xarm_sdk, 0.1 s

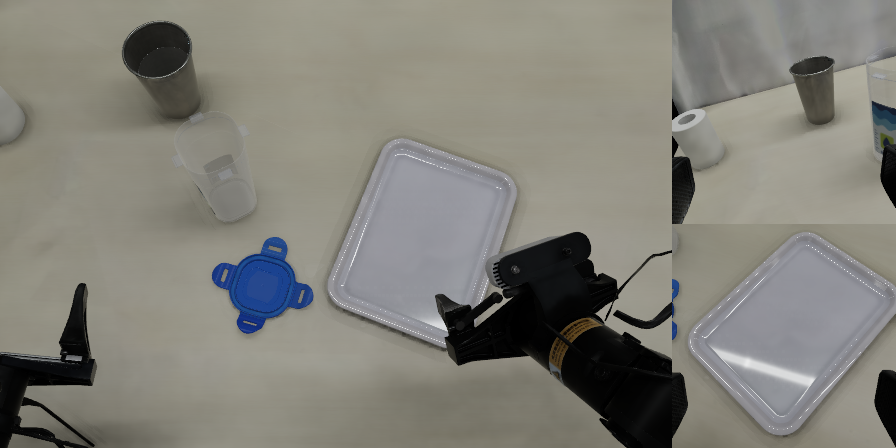R 205 -158 184, 57 30 -76, 39 -92 -7, 99. L 181 295 209, 98 0 -21, -4 -98 -19, 99. Camera 46 -7 782, 35 1 -94, 3 -100 0
right.set_servo_cartesian([205.4, -158.5, 183.8, -174.6, -40.0, 19.5])
right.set_gripper_position(850)
left.set_servo_cartesian([181.5, 295.2, 209.5, -137.7, -73.3, -43.6])
left.set_gripper_position(850)

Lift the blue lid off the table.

right.set_servo_cartesian([207.5, -116.3, 172.7, -175.3, -36.1, 22.0])
